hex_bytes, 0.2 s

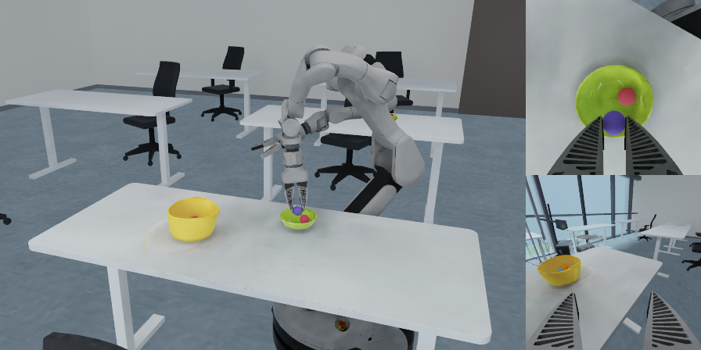R -24 642 2064, -88 37 -31, -33 1 95, 119. L 139 771 1721, 10 99 -11, 99 -9 6, 36. Camera 859, 0 34 94, 100 0 0

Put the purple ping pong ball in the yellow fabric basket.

80080080080080080001F7F06C67BA874863755B7C
